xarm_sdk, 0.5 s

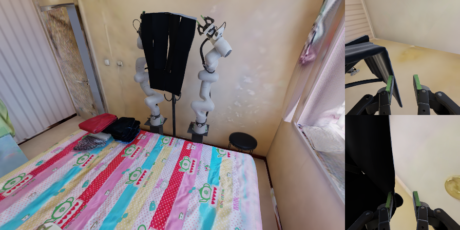R 51 -288 1193, 53 47 71, -40 -60 70, 41. L 150 222 1131, -17 -72 68, -8 69 72, 41. Camera 1459 438 1041, -82 -28 -49, -32 95 -1
right.set_servo_cartesian([51.4, -288.3, 1193.4, 44.7, -7.3, 139.3])
right.set_gripper_position(383)
left.set_servo_cartesian([149.8, 222.5, 1131.4, 46.7, -10.0, -3.8])
left.set_gripper_position(380)

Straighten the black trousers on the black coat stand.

right.set_servo_cartesian([37.2, -316.5, 1177.9, 44.7, -7.3, 139.2])
right.set_gripper_position(439)
left.set_servo_cartesian([158.3, 253.9, 1116.3, 47.0, -9.9, -3.3])
left.set_gripper_position(439)
